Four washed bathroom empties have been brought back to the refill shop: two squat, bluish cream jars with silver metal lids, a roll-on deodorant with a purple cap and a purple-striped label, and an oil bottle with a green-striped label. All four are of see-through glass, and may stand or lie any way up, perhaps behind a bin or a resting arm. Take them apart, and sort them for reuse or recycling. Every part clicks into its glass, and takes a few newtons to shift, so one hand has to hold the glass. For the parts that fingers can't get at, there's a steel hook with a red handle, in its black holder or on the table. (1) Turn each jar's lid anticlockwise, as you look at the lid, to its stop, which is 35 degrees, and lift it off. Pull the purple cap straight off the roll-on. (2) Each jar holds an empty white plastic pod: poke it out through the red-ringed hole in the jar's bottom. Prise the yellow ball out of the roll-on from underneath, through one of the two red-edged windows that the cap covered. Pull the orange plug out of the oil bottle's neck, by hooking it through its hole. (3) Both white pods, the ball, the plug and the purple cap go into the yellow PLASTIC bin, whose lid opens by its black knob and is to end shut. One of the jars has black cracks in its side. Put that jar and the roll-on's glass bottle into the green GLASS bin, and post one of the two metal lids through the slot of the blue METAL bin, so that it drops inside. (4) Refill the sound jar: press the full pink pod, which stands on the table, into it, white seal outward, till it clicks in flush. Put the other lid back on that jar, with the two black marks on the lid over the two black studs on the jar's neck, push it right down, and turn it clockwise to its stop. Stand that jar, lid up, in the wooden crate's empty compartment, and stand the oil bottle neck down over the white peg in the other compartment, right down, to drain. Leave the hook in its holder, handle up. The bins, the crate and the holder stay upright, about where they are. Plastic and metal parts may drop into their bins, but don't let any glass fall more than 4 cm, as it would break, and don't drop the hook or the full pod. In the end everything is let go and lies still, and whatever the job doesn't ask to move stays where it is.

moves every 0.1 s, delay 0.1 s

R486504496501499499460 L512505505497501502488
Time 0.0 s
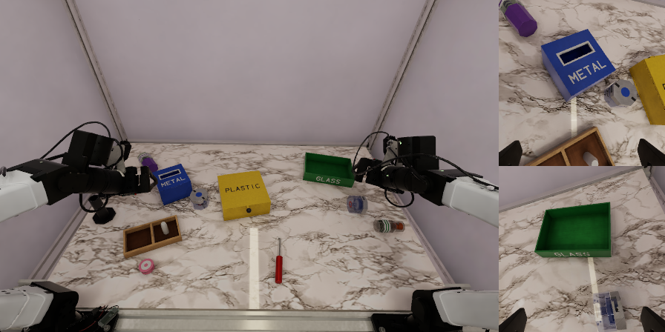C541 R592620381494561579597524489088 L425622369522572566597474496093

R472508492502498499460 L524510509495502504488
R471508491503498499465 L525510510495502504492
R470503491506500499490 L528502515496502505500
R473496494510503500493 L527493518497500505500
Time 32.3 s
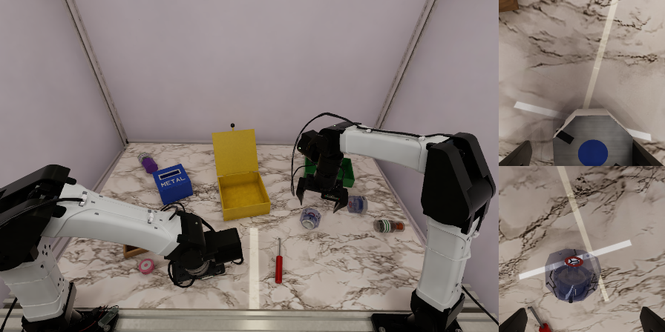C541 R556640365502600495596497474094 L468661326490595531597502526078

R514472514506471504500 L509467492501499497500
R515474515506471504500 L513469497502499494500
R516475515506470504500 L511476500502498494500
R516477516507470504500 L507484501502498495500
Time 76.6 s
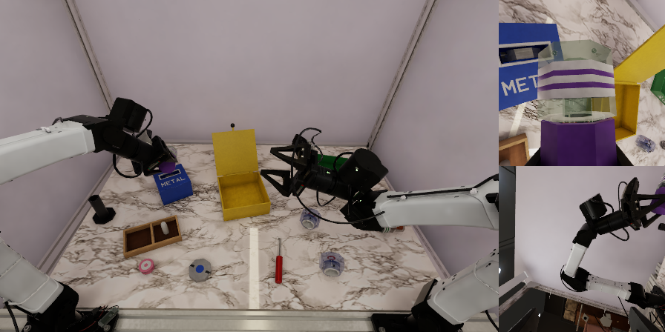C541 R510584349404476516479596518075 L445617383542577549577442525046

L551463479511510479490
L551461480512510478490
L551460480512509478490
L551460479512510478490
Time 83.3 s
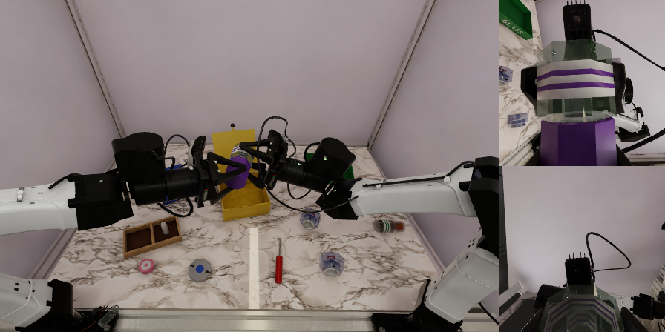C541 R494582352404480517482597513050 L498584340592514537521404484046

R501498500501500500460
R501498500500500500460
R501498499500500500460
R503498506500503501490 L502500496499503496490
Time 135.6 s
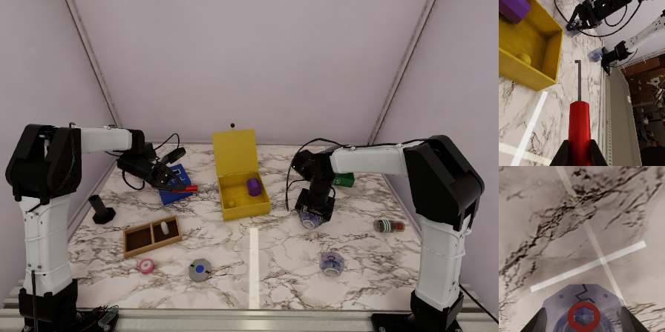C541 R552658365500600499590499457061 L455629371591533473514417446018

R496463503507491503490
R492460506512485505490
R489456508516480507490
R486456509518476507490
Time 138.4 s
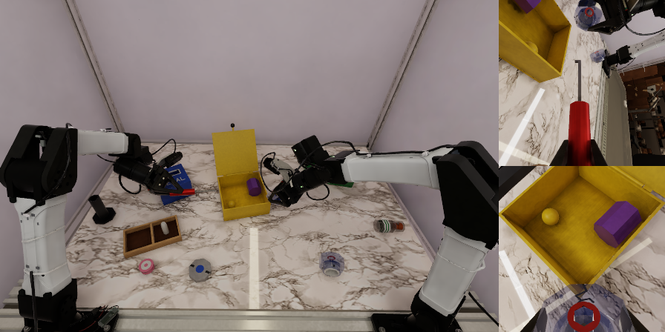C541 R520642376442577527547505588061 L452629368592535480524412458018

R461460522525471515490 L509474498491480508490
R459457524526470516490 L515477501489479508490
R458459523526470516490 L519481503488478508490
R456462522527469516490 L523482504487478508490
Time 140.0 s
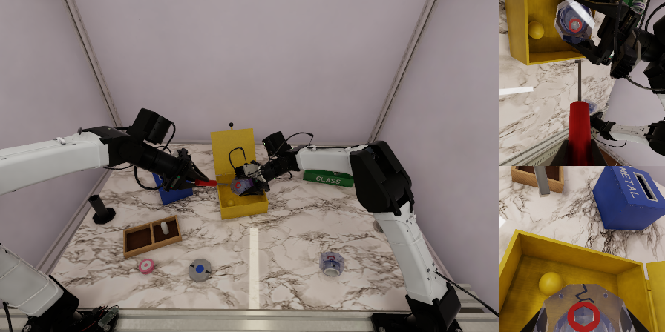C541 R492647389418557494467462586061 L474614363574565516557426536018

R475469494510480512490 L514492515495483504490
R479468494509484511490 L512492513498487503490
R485469491506487511490 L509494513499489502490
R489468491505490510490 L508495513500490502490
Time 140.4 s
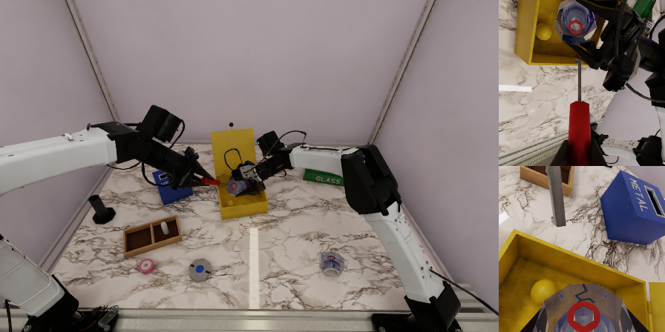C541 R489648389418557489460458582061 L476615365568570519557432547018

R489466493504491510490 L510494515501491501490
R489466494504492510490 L511494515501491501490
R489466495504492510490 L511494514501492500490
R489468496504493510490 L509492513503493500490
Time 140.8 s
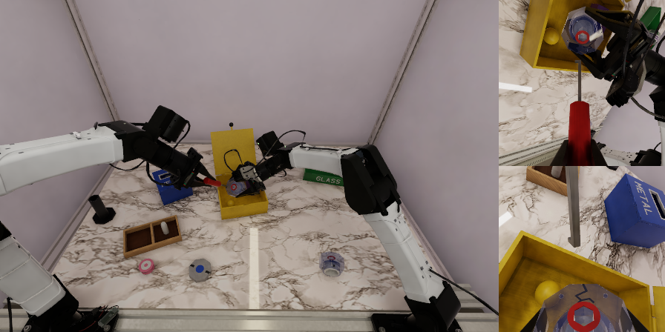C541 R488646389417555488459456580061 L477617366565573520556436553018

R492475495503494508490 L508490511504495499490
R495484495501496505490 L507488509505497499490
R498490497500498503490 L507487509505498498490
R499492500 L507487509506498498490
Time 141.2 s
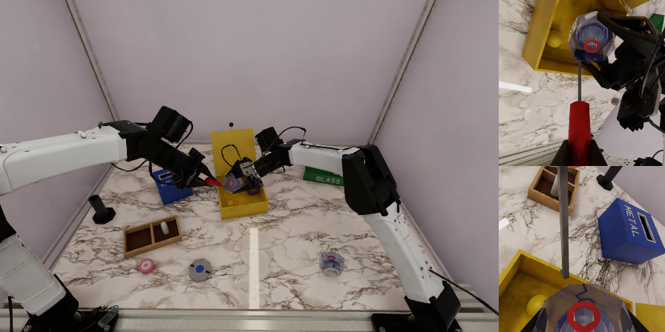C541 R486641388415550484457453577061 L477617367564574520555437555018

R500493501 L507488508506498498490
R501495502 L507489508505498498490
R501495502 L506490507505499498490
R501495502 L504492506504499498490
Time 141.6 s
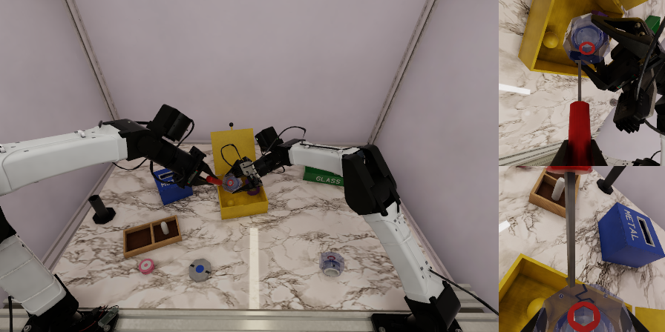C541 R486641387415550483457453577061 L478615368564573524554435554018

R501495502 L502496504
R501496502
R501496502
R501496502
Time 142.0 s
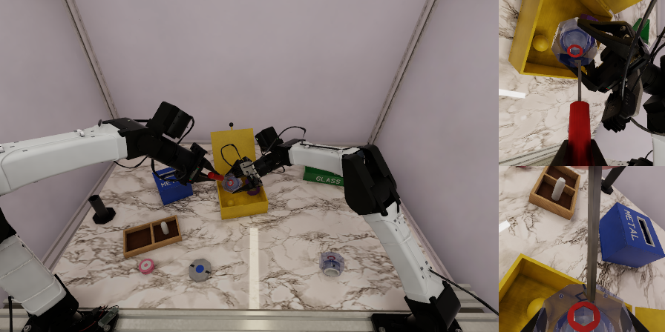C541 R486641387415550483457453577061 L479614369565572525553433553018

R501496502
R500496501 L500502499
R500496501 L500501499
R500496501
R500498501
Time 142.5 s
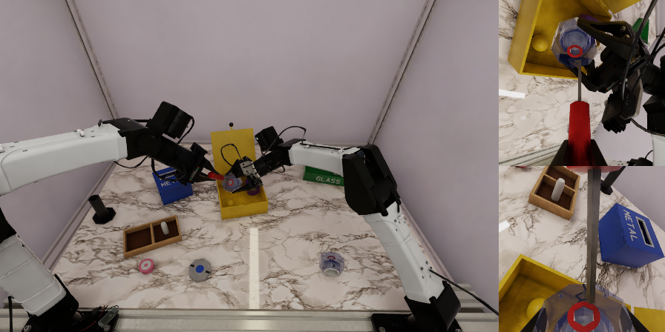C541 R485640387415549484458452577061 L479614369565572525553433553018

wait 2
R500503501
R501503501
R500502501
R500502501
R500502501
R500502501
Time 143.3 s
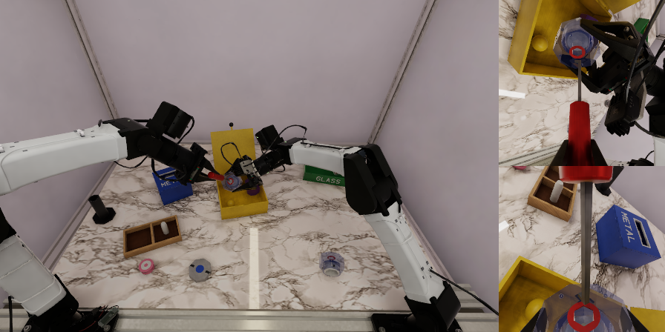C541 R486640388415549484458452577061 L479614369565572525553434553018

R500502501
L500503501
L500505503500501501490
L501507505
L501507506500502501490
L500503506
L501498505
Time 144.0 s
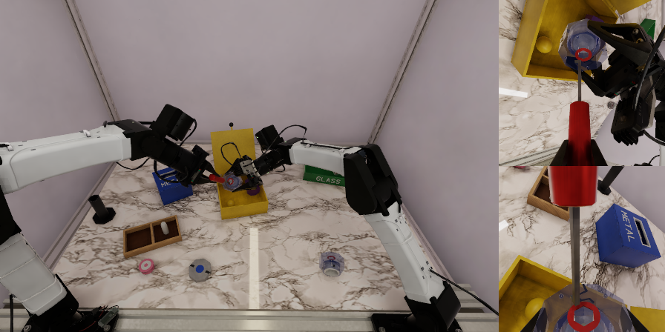C541 R486640388415549484458452577061 L479618370563574523554436554018

L501494503503502499490
L501493502503502499490
L501494502502502499490
L501494502502502499490
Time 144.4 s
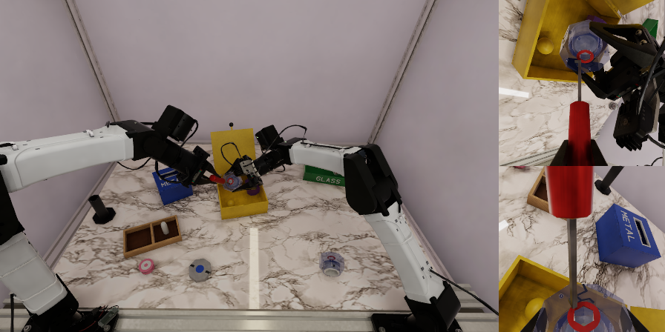C541 R485639388415549484458452577061 L480618370564573524555435553018

L501494501
L500497501
R500502500
R500502500
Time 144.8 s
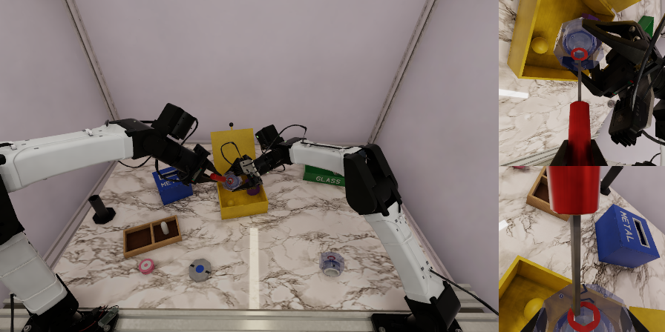C541 R485639388414549484458452577061 L480616370565573523555434551018

R500502500
R500502499
R500503499
R501503499
R501503500
R501503500
R500503499
R500503499
R500503499
R501503500
R501503499
R501503499
R500503499
R501503499
R501503499
R501503499
R501503499
R501503497
R502504496498499499490
R502502496
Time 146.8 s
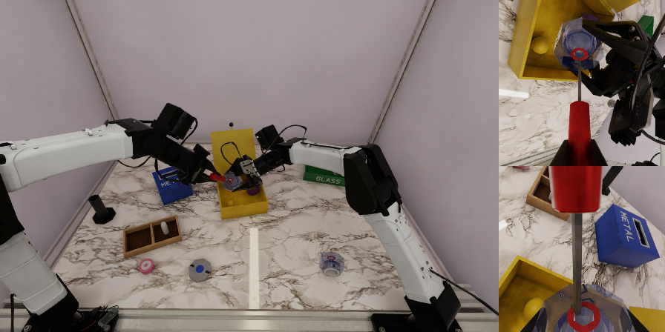C541 R486640388415550484458452577061 L480616370565573523555434552018

R501499498
R501499498
R501499497
R501499498
R501499497
R501499497
R500498497
R500498498
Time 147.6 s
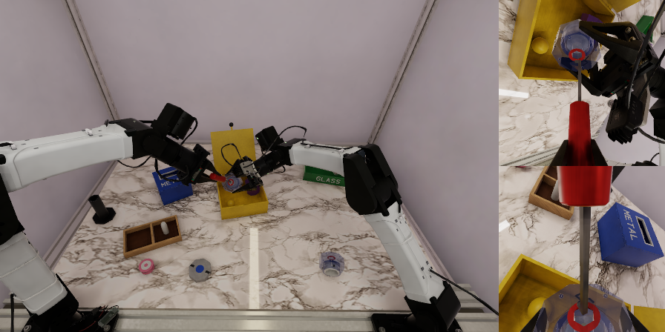C541 R486641387415550483457453578061 L480616370565573523555434552018

R500498499
R500497500
R499497500
R499496500
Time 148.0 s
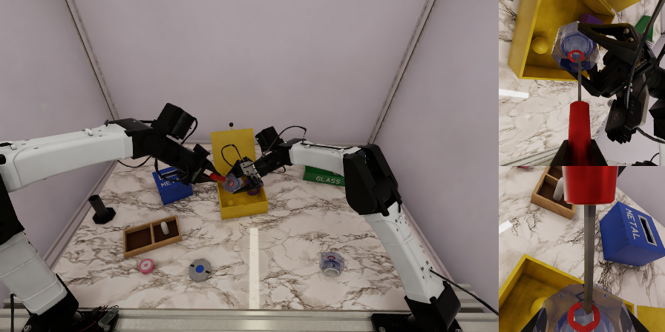C541 R486641387415550483457454578061 L480616370565573523555434552018

R499496500
R499496500
R499496500
R499497500
R499497501
R499497501
R499497501
R499497501
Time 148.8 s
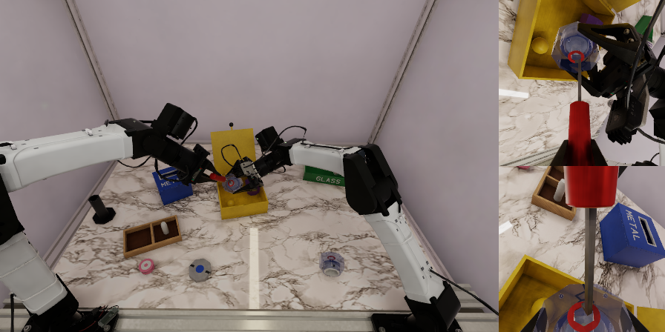C541 R486641387415550483457454577061 L480616370565573523555434552018

hold
hold
hold
hold
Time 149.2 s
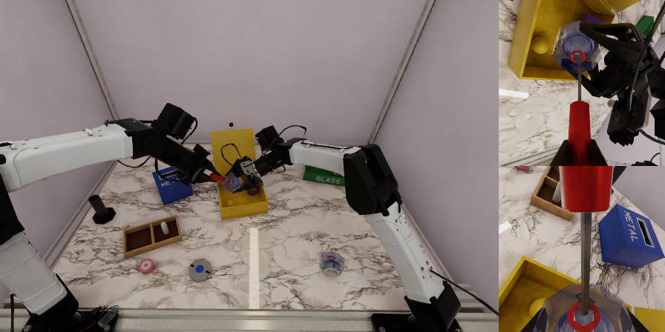C541 R486640387415550483457453577061 L480616370565573523555434552018

hold
R500499498499500501490
R499498497499499502490
R499496495498498503490
R499496494498497503490
R499495494498497504490
R499495494498497504490
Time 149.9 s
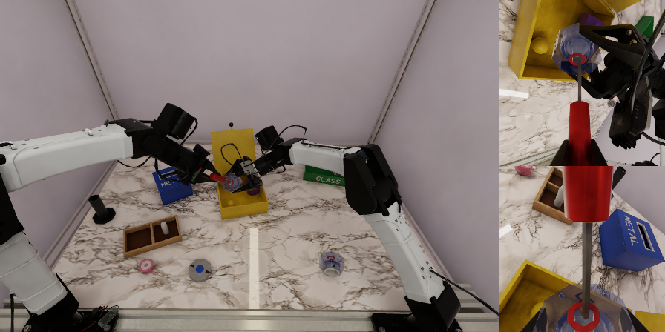C541 R486639386414547480457453577061 L480616370565573523555434552018

R499495494497497504490
R499495493497497504490
R499494493498497504490
R499495493498497504490
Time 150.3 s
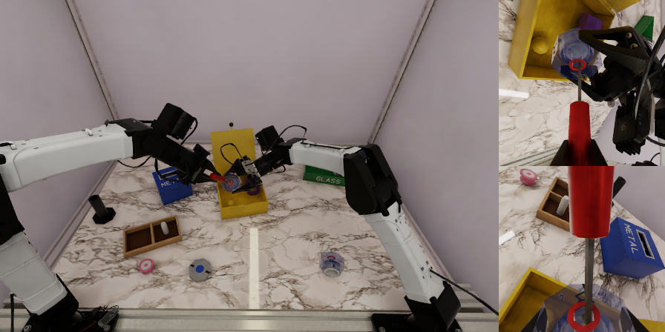C541 R485638384413544477456454577061 L480616370565573523555434552018

R499496495498498503490
R500497496
R500499497
hold
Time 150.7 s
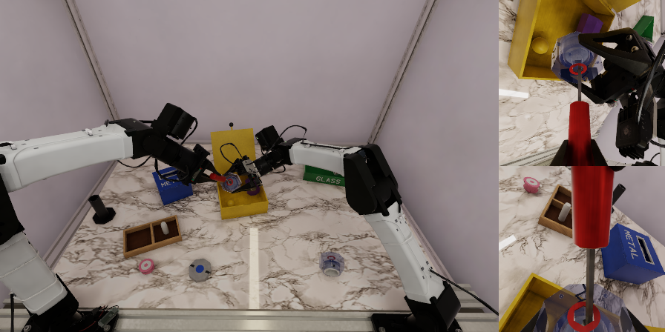C541 R485637383413542475455454577061 L480616370565573523555434552018

hold
hold
hold
R501501498
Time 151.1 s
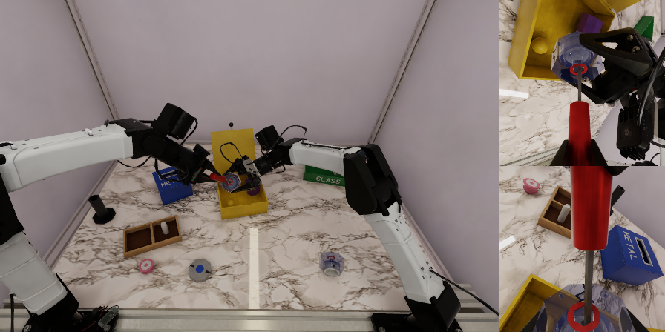C541 R485636383413541475456453576061 L480616370565573523555434552018

R501501499
hold
R501498499
R501498499
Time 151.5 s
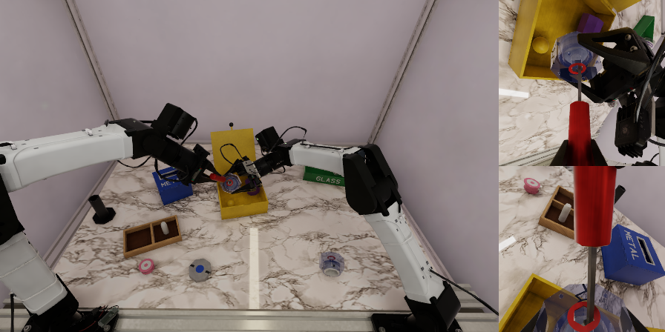C541 R485637383413541474456454577061 L480617370565573523555435552018

R501498499 L501504501498496504490
R500497499 L503508502495493509490
R500497500 L509506505496493509490
R500496500 L512503506498494508490
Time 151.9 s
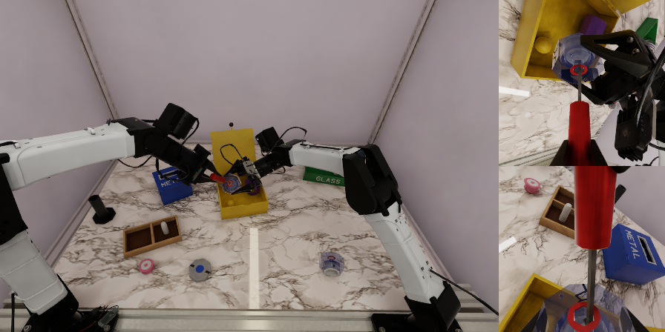C541 R485637383413541474456454577061 L481618371562576522555438556018

R501497500 L512500505500495506490
R500497500 L508498502501497504490
R499494498501499501490 L506500503501498503490
R498492496500498502490 L504504505
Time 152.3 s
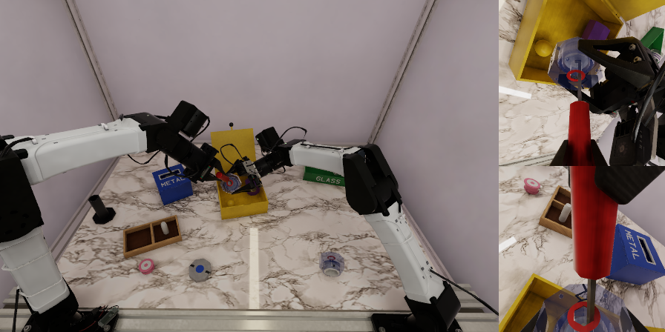C541 R485637383413541474456454577061 L483618373558578523556441559018

R498491496500498502490 L503506507
R497489495501497503490 L503508507
R496487494501497503490 L504510506
R495487494501497503490 L505509506
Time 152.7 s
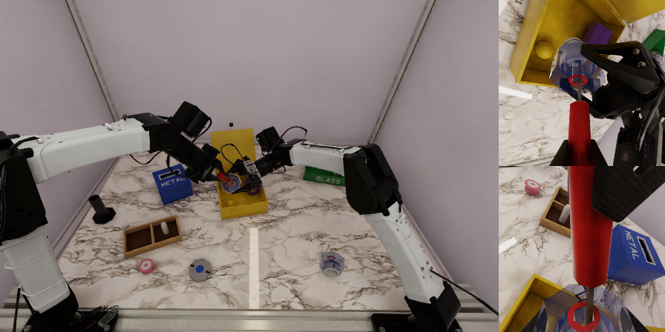C541 R485636383412540474456454577061 L483620374556580523556443560018

R496491495501497502490 L505504505
R496495496 L504502503
R496498498 L503502502
R496498499 L502502501
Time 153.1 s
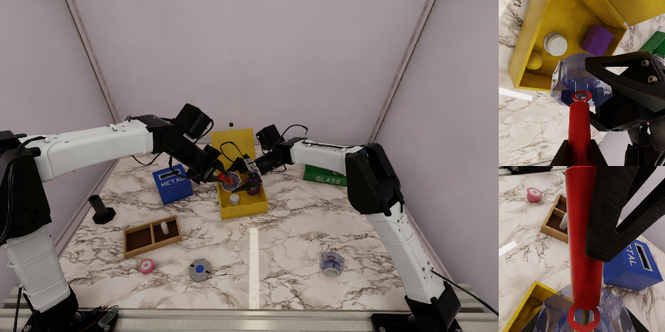C541 R485634382412539472455454577061 L484621374556579523556443560018

R496497500502499501490 L502502501
R496498500503499501490 L502502501
R496498500 L502502500
R497499500 L501503499
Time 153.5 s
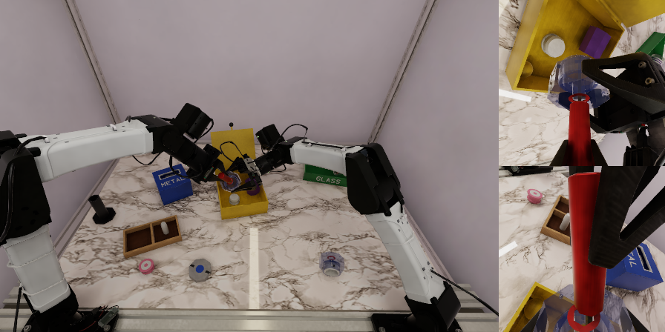C541 R484633381412539472455453576061 L484620375556579525555442559018

R498501501 L501503498
R500503501 L500503498
R501504502 L500503498
R501504501 L500502499
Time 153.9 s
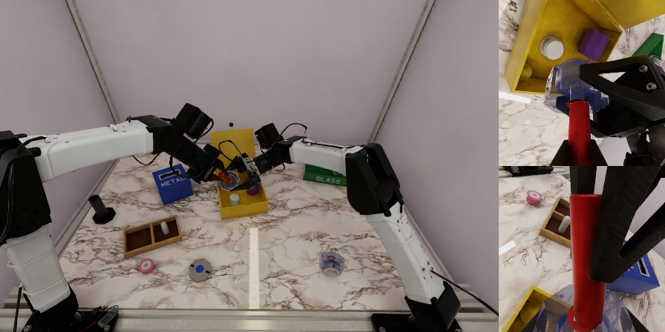C541 R484632381412539472455452575061 L484621376556579525556441559018

R500504501 L500502499
R500504501
R500504501
R500504501
R500504501
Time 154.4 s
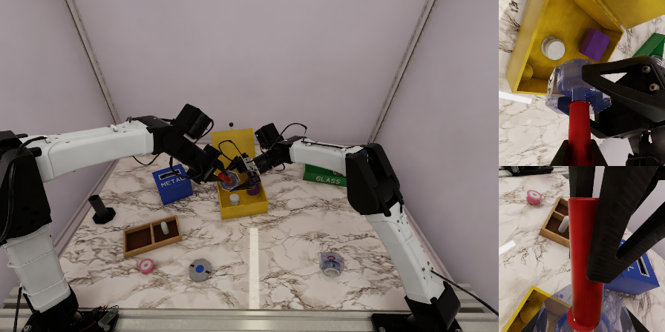C541 R484632381412539473455451575061 L484621375556579525556442559018

R500504501
R500503501
R500503501
R500503501
R501503501
R500503501
R500503501
R500503501
R502507504500502499490 L503495502501500499490
R504510507500503497490 L506489504503501498490
R505513508499503497490 L508485506504501497490
R506515507498503496490 L510480507506501496490
R505514505498502497490 L509479507506501495490
R505514504498502497490 L508479507506501495490
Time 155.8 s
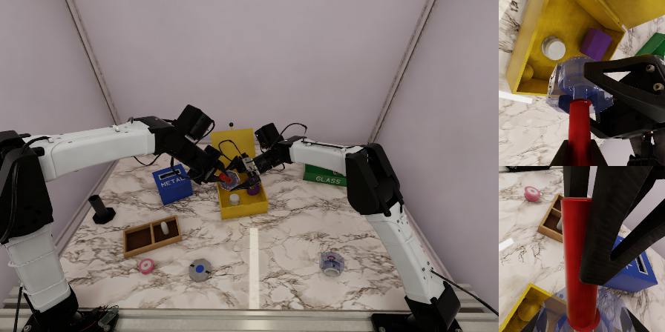C541 R484633382412540474455451575061 L485621376556579525556441558018

R505513504498502497490 L505478503504500496490
R505513504497502497490 L502476498503500497490
R504513504497502497490 L501472495503500497490
R504513503497502497490 L500468493503500497490
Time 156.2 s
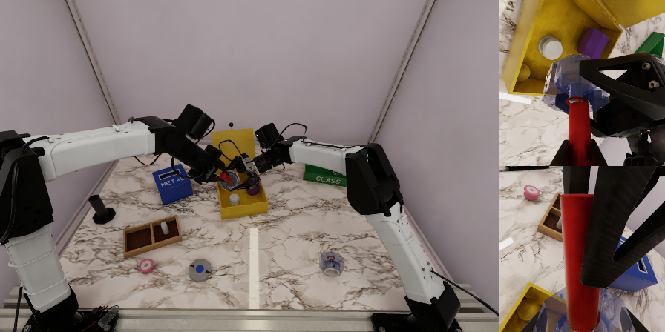C541 R484633382412540474456451575061 L485621376556579525556441558018

R504513503497502498490 L498466489503500498490
R504511502498501498490 L496463487503499498490
R503508501 L494463484502499498490
R501505500 L492463483501498498490
